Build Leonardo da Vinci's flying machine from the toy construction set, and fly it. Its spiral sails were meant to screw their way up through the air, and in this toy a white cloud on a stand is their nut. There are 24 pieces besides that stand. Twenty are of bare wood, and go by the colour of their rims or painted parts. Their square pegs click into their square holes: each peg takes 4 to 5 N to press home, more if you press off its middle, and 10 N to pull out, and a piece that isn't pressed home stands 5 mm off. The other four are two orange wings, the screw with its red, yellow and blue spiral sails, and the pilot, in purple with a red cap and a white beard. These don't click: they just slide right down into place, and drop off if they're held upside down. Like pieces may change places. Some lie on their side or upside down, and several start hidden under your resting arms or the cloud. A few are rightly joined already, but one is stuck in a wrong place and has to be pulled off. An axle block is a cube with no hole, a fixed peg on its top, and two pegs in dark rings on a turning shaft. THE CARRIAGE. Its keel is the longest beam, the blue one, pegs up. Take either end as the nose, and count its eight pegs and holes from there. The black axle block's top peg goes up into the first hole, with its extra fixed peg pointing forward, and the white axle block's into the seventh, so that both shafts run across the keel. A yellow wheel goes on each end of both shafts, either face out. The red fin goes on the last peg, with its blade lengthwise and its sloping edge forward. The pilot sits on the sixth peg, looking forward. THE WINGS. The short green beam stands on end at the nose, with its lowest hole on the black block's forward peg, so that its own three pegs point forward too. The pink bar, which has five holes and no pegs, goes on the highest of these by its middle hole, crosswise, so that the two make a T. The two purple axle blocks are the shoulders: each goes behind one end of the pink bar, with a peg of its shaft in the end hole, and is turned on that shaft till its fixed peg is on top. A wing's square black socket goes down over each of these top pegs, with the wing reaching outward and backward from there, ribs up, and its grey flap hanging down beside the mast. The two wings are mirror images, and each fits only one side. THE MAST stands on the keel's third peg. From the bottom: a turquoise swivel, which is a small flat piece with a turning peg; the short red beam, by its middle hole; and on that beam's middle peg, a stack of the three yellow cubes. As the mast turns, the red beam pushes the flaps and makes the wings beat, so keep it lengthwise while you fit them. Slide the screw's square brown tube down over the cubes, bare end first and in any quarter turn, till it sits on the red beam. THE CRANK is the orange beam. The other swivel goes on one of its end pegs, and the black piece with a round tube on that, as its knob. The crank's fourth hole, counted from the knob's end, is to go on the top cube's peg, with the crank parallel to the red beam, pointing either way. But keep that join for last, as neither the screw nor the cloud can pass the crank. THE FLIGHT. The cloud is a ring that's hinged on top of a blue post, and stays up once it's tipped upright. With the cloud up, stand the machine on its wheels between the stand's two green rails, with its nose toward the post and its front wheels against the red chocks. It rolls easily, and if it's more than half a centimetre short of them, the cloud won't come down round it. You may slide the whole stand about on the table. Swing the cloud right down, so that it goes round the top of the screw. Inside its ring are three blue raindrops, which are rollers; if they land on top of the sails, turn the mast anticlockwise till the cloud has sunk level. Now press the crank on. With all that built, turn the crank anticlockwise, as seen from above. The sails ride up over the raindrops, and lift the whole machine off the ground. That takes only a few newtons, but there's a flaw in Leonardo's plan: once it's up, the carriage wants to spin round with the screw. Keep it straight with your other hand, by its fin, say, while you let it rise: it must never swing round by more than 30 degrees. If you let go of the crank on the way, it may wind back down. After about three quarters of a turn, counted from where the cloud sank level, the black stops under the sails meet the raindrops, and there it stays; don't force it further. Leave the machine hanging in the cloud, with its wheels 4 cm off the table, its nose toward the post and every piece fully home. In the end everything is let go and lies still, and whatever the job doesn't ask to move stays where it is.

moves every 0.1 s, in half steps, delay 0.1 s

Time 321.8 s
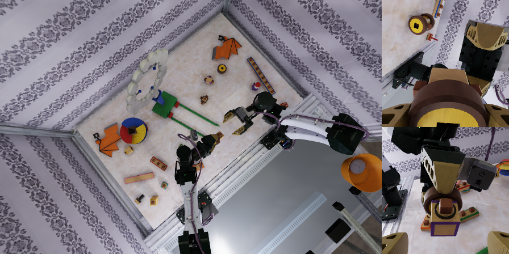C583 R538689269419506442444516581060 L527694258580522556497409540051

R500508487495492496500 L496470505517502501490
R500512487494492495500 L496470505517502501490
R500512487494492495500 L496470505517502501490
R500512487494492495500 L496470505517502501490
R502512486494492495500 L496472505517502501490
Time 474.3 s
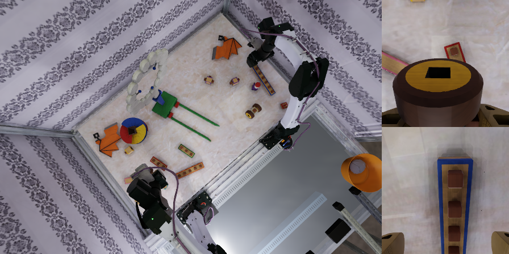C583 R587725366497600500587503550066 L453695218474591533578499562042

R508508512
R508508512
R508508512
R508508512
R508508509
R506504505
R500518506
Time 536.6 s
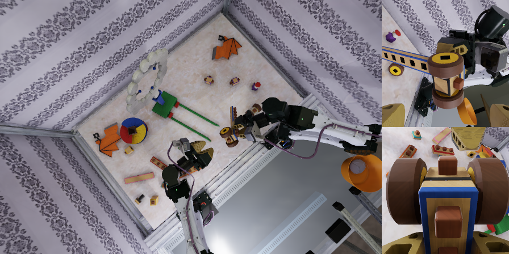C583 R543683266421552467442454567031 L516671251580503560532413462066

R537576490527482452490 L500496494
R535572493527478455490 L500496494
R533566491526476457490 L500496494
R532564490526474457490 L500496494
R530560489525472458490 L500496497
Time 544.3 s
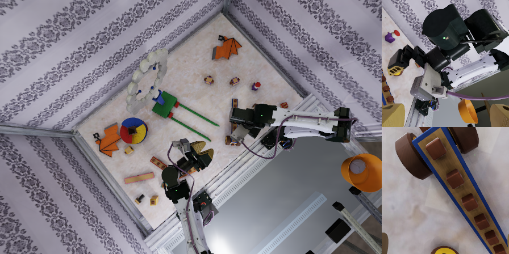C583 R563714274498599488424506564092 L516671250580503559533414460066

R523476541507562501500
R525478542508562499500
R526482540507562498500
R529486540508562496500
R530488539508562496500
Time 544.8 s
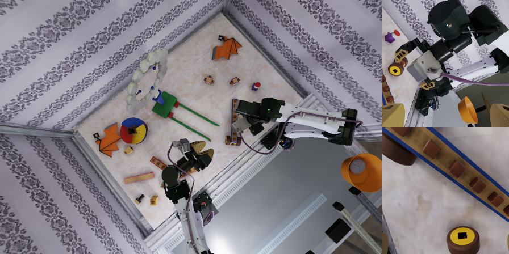C583 R566711279496599490448507585092 L516671250580503559533414460066

R530490539508560496500
R533494538508562496500
R534498537507562495500
R536500535507562495500
R536500535507560495500
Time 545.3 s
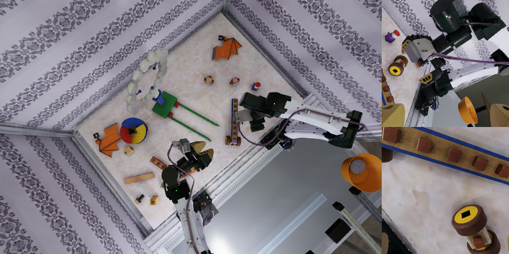C583 R571710285496600492484507598092 L516671250580503559533414460066

R536502535508560496500
R536504535508560496500
R533504535508560496500
R533506535508560496500
R532508537508560496500
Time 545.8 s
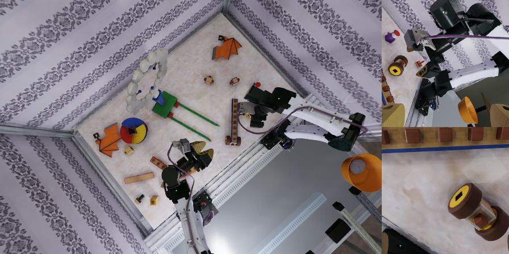C583 R576711290497600494518507598092 L516671250580503559533414460066

R533510535509562495500
R529512537511560496500
R526514537511560496500
R523516538511558499500
R516516537514554502500
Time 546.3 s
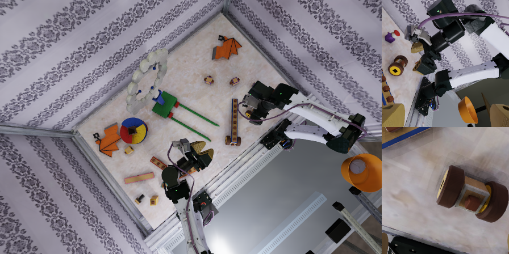C583 R582714293500600493551506586092 L516671250580503559533414460066

R512516536514546502500
R507514532516538503500
R504514532516532503500
R506516531514528502500
R504514532514528502500
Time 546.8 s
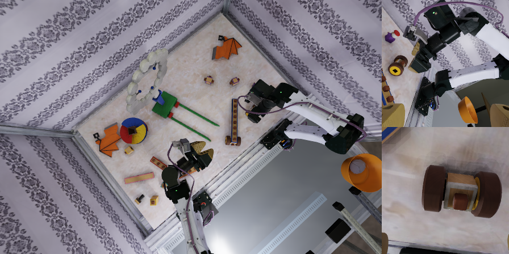C583 R584717294501600493566504575092 L516671250580503559533414460066

R503512531514524502500
R502508528514518502500
R502506525514512502500
R504504524512510502500
R502504523512508502500
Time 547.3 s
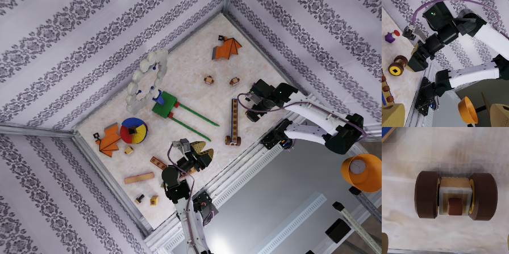C583 R584719295501600495572503570092 L516671250580503559533414460066

R502502523512508502500
R502502523512508502500
R502502523512508502500
R502502523512508502500
R502502523512508502500
R502502523512508502500
R500502518512506502500
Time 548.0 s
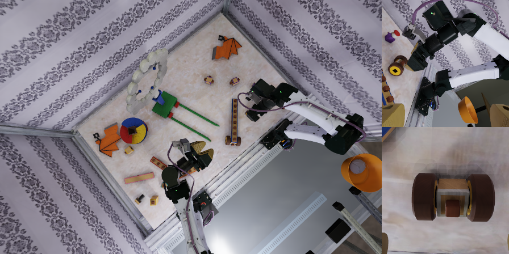C583 R584719297500600496573502568092 L516671250580503559533414460066

R500500513509502502500
R499498507506502502500
R500498506
R500498503
R500498503
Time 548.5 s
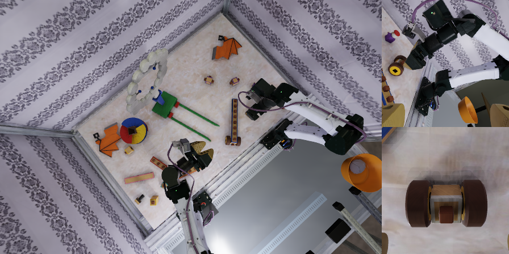C583 R584719298500600499574501567092 L516671250580503559533414460066

hold
hold
hold
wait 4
R498512499
R495526496500498500500
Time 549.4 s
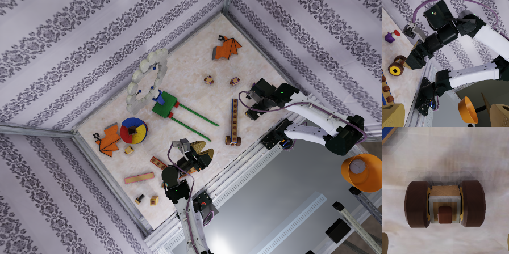C583 R584719298499600500574501567092 L516671250580503559533414460066

R494540498
R492544501
R490540502
R489536504
R489532504
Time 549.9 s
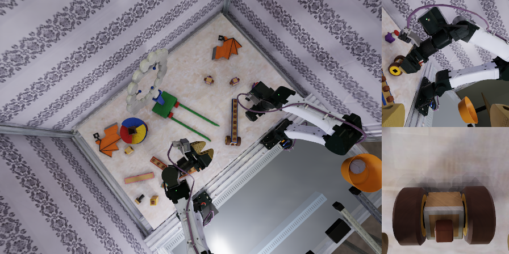C583 R585726297499600500575501566092 L516671250580503559533414460066

R490528502
R492526501
R493524499
R494524498
R494524498
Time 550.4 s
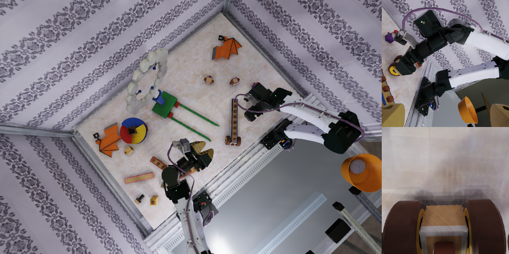C583 R585731298498600501575501566092 L516671250580503559533414460066

R495518496
R494512498
R495508496
R495508496
R497508495495496496500
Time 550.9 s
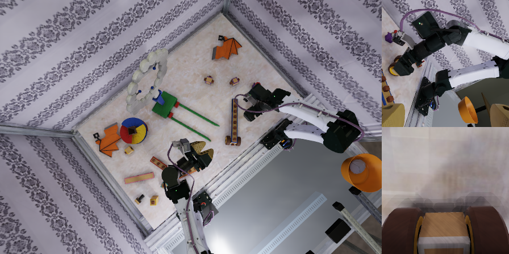C583 R584732298498600501575501566092 L516671250580503559533414460066

R498508493495496496500
R498508493495496496500
R497506495
R497506495
R497506495
R497506495
R497506495
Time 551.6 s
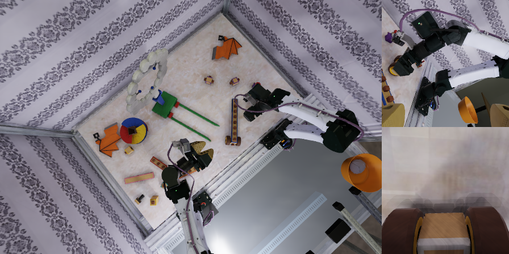C583 R584732298498600501575501566092 L516671250580503559533414460066

R495504496
R497500497
hold
R497498500
hold
hold
R497498500
hold
hold
R497498500
R497498500
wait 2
R497498500502500501460 L500500500500500500494
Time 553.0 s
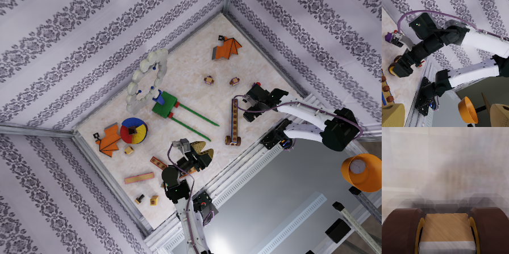C583 R584733298500600499575501567092 L516671250580503559533414460066

R497498500502500501460 L500500500500500500494
R499498502502500501460
R500498503502500501460
R500498503502500501460
hold
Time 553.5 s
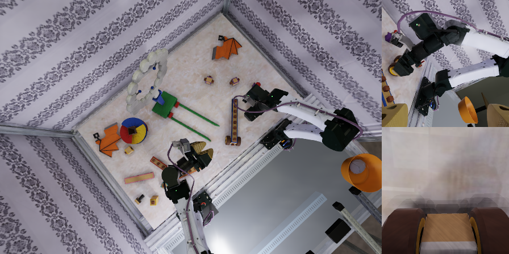C583 R584733297500600499574501567076 L516671250580503559533414460061

R500478503 L509504508512504507500
R500460503 L520508517526508516500
R494446500503512513490 L526512525536512522500
R493440496504524524490 L528510532545514527500
R493442486500532531490 L527504533552512528500
R489446483496538536490 L527500533556510529500
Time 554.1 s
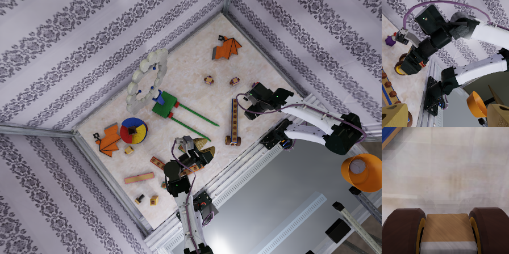C583 R582725299490599505577504564076 L519674254583503555538425446061

R482450477493538539490 L530500530558510530500
R478452474491536542490 L530498530559510529500
R475452471488534545490 L530498533559508529500
R473456470487534547490 L530502533558508528500
R470458467484530547490 L533502533556508526500
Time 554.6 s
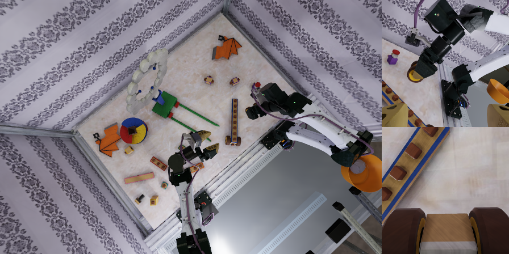C583 R578716296468594510583523550076 L523675259587501549542448426061

R466460466483526548490 L532502530558508525500
R459456468482522553490 L534502528558508525500
R453452471482520556490 L534502528557506522500
R448446475484516560490 L537500528557506522500
R444442477484512560490 L538502527557504522500
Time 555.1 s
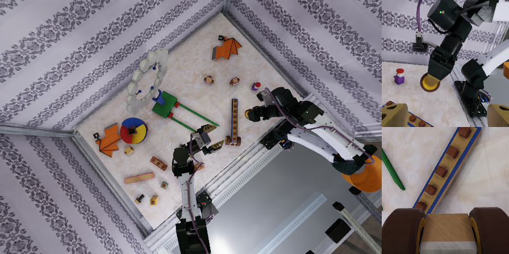C583 R573708290445583509580548536076 L529675263591499542541479411061

R441440477483508561490 L539500528547502516500
R438436474481502563490 L539500528537500512500
R435432472481496563490 L528502523523496506500
R434426470481492563490 L516504518515494504500
R435422469481486563490 L507506516507494501500
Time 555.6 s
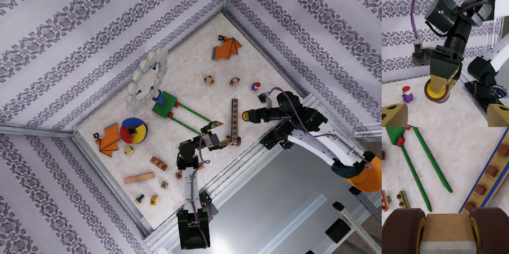C583 R564699285421561505560576525076 L535675266593498538538505408061

R435418469481482563490 L506508515504494501500
R439416467480478561490 L507508514
R439412464483474561490 L507508514
R440408463484468560490 L507508514
R443408462485464555490 L505508512
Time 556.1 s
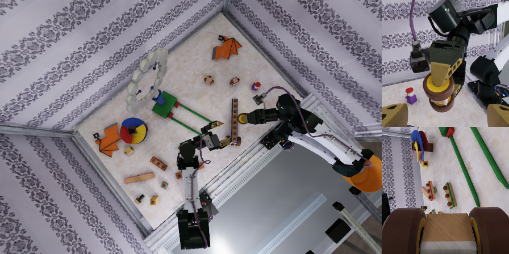C583 R554691279407536490534593517076 L535675266592498538538507408061

R458424472490472543490 L505508512
R466430472492472540490 L507508514
R472432471495472537490 L507508511
R473436470496472536490 L508508512
R479446475498476530490 L507508511
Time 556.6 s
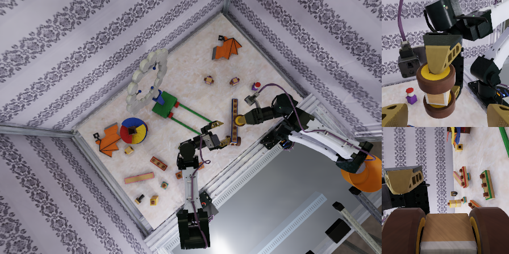C583 R547683276405518474516598511076 L535675266592498538538507408061

R487450476501478527490 L505508512
R490454478502480525490 L507508511
R491456479502480523490 L507508511
R491458479502482523490 L507508511
R493460481503482521490 L507508511
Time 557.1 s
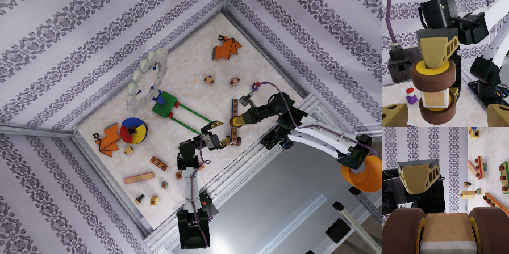C583 R544680274407512466510599507076 L535675266592498538538507408061

R494460479503482521490 L507508511
R499466483503486518490 L507508511
R502468486504490517490 L504506508
R505472488506492515490 L500502506
R505476491507494514490
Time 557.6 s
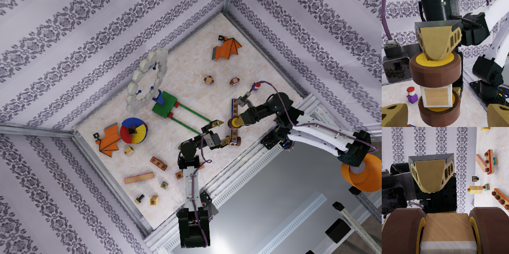C583 R542677272408507461505600506076 L536676267592498540540506409061

R505480491507494511490
R505480491507494511490
R505480491507494511490
R505480491507494511490
R505480491507494511490
R505480491507494511490
R504480493507494511490
R504482493505496509490
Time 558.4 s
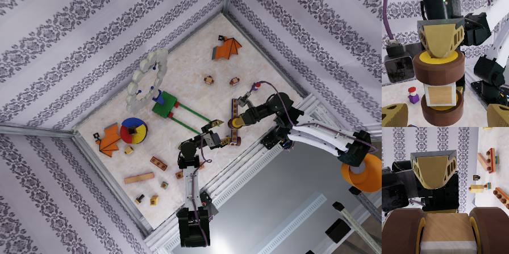C583 R542677272409506459504600506076 L536675268591497540540507409061

R504484495504498508490
R503488497504498508490
R503488497503498505490
R503490497503498505490
R503492497
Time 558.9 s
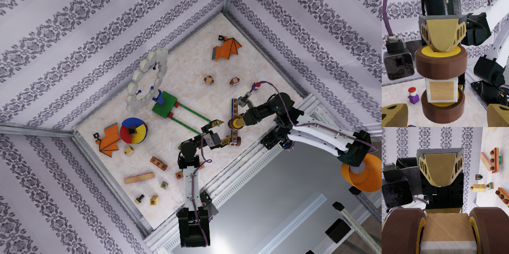C583 R542675271409505458501600508076 L536675268591497540540507409061

R501492498
R501494498
R501494498
R501492498
R501492498
R501494498
R501492498
R501492498
R501492498
R501494498
R501494498
R501494498
R501494498
R501494498
R501494498 L517502511500500497505
R501494498 L529502522498500496505
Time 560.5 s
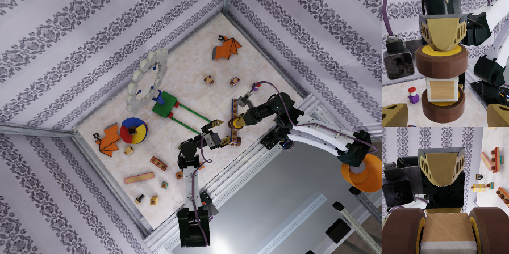C583 R542675271409504458501600508076 L536675268592497540540507409062

R501496498 L533500525498500493500
R501496498 L528496523
R501496498 L520492520
L518490515
L517492511
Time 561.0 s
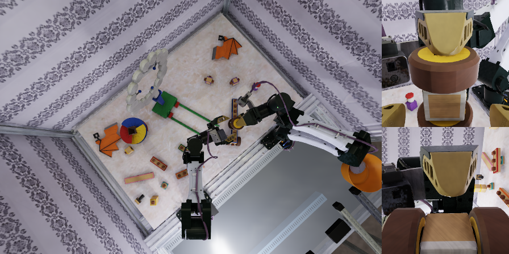C583 R542675271409504458500600509076 L543676272592496539539508408065

L511496509
L509500511
L509502511494498498500
L514502512494498498500
L511502509493498499500
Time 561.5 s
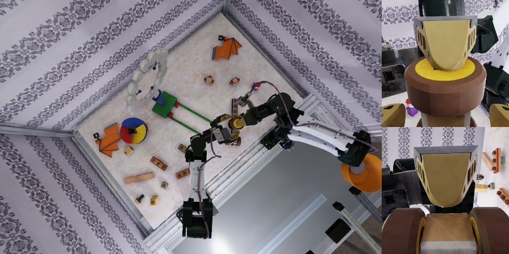C583 R542675271409504458500600509076 L546675273592495539540508409065

L505504507493498499500
L500506506493498499500
L499508504493498499500
L497506503493500499500
L499506502493500499500
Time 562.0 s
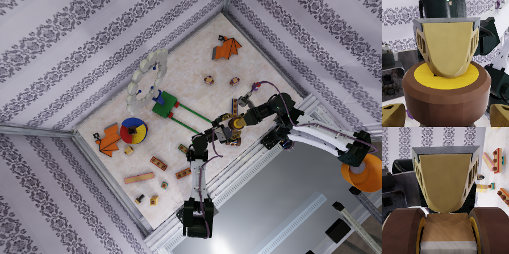C583 R543674271409503458499600509076 L547675274592494540540508409065

L499508502493500499500
L499508502493500499500
L499508502493500499500
L499508502493500499500
L499508502493500499500
L499508502493500499500
L499506502493500499500
L499504502
hold
L499502502497500500460
L500500500497500500460
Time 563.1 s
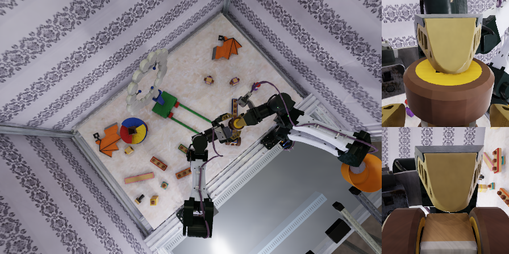C583 R543675271409503458500600509076 L547675274592495540540507409056

L499500502497500500460
L499502502497500500469
L499500502497500500470
L499500502497500500470
hold
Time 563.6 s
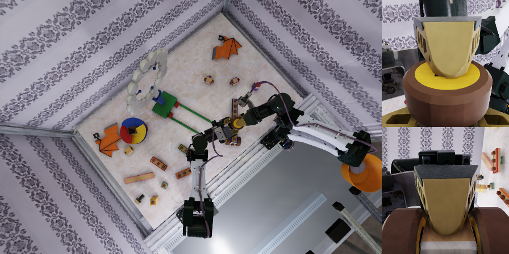C583 R543675271409504458500600508076 L547675274592495540540507409031

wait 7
R500496500500500500520
R500496500500500500520
R500496500500500500518
hold
L498494499
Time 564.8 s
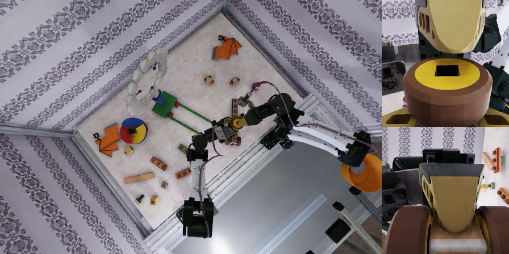C583 R543675271409503458500600509094 L547676274592496540540504408031

L498494499
R517500511 L498494499
R533498523 L498494499
R552502531498506496500 L498494499
R564510536494512492500 L498494499
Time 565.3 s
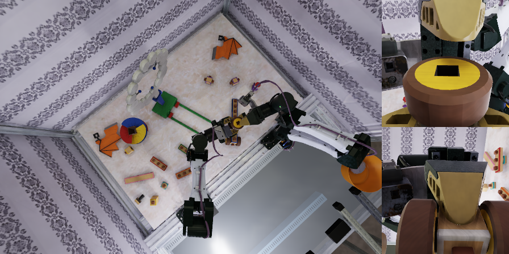C583 R545673273409502458498600509094 L547676274592496540540505408031

R555520525487520484500 L482510503490492494490
R540530518481526479500 L464522506476484488490
R526544516475530471500 L454536508464478483490
R518554528470536464500 L444542508460474479490
R513560534469540459500 L443538509460472477490
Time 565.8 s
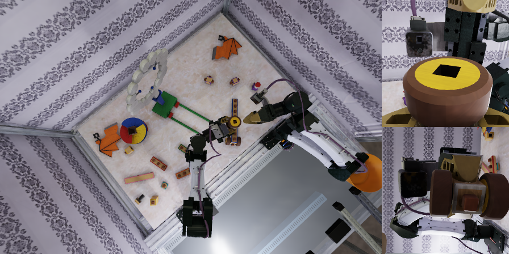C583 R555673275405505469504600505094 L543679275589497545545492411031

R510560537471542457500 L445534509461472475490
R509560536475542455500 L445530509462472473490
R509562536477540452500 L444530508463472472490
R507564532480534449500 L443532509465470470490
R507568532483532446500 L441534508465470470490
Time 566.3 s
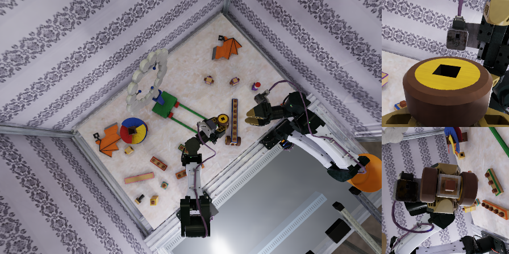C583 R556680280403523488524596487094 L534686277580500560555463425031

R504574532484528442500 L441534508466470469490
R506576531488526440500 L441534508469470469490
R507574529493524440500 L442534506470470467490
R508570528498520441500 L442532506470470467490
R511568527500518440500 L441530505471470466490
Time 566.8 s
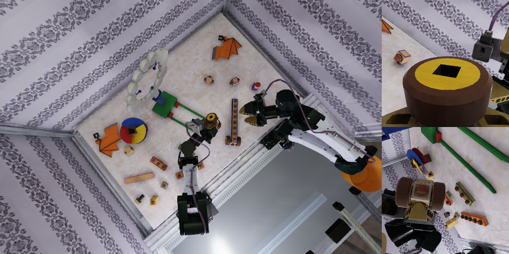C583 R554690283414551495550583475094 L524694280569503573558437448031

R511566527505516439500 L441528505474468465490
R512566526507514438500 L442528504477470465490
R515562526512512439500 L445528503479470466490
R519562527515512439500 L459514499487478476490
R522560526517510439500 L474500497497486485490
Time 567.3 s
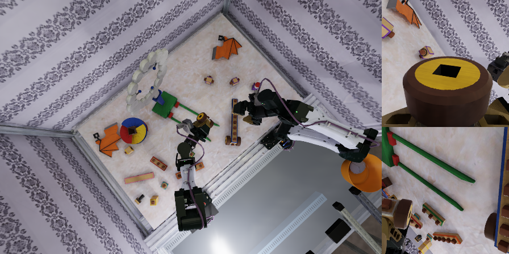C583 R552702286438578499576560474094 L514702282554508583550417475031

R522556526520508441500 L485492493504492493490
R524556528522508440500 L491492492505496497490
R528556526525506440500 L491492492507496498490
R531554526527504439500 L492492491507498498490
R534552528529504441500 L492492491508498499490
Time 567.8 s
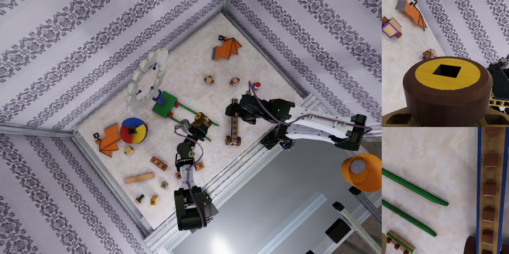C583 R551711288463593508591538482094 L513702282553508584547415478031

R535550530530502442500 L492494491507498501490
R538536527524504455500 L492494491507498501490
R539530525526504457500 L492494491507498501490
R539526525526502459500 L492494491507498501490
R536528522525500458500 L492494491507498501490
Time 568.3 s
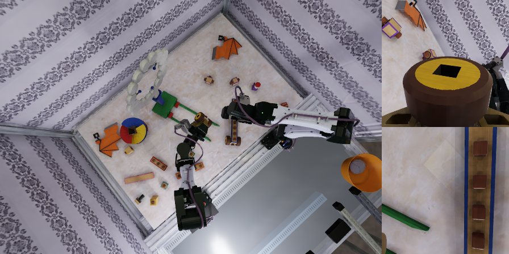C583 R550717290481596520597521488094 L513702283553507584547415478031

R537524521520502464500 L492494491507498501490
R539518522518504466500 L492494491507498501490
R537518521519502469500 L494494492507498501490
R536522520518502466500 L497492495506500500490
R539524519518500466500 L500494497
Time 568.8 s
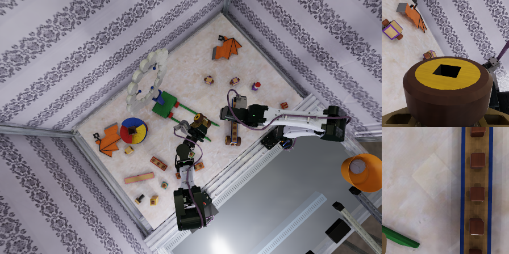C583 R551721291490596527599513491094 L512702282552506585548415477031

R537518518516502469500 L501496498
R537510518513502475500
R536504517511504478500
R535504514510504479500
R534504513508504478500
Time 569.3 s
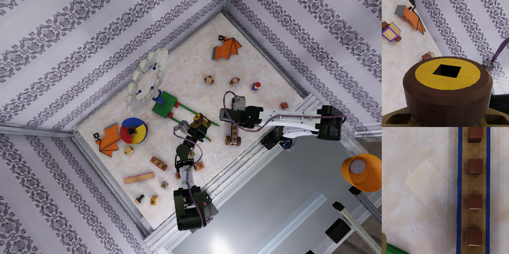C583 R551723292494595531599509492094 L512701282552505585548416476031

R534504513508504478500
R535506511508502478500
R536506510508502478500
R536506510508502478500
R538508511508502478500
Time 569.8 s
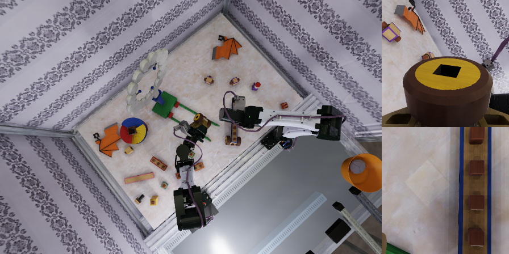C583 R551723292494595532599509492094 L512701281552505585547415476031

R538508511505504478500
R538508511505504478500
R538508511505504478500
R538508511505504478500
R538508511505504478500
R534506510505504481500
R528502508504502485500
R519500505503502490500
R515498504502502491500
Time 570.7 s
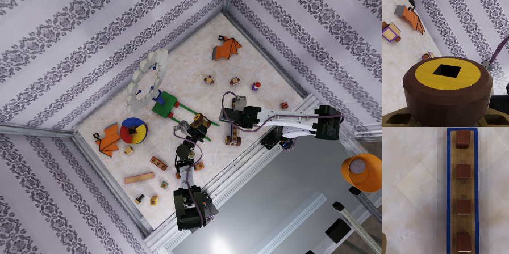C583 R554724293500594533600503492094 L512701281552505585547415476031

R513498503502502494500
R513500503502502494500
R513500503502502494500
R512500502
R512500502
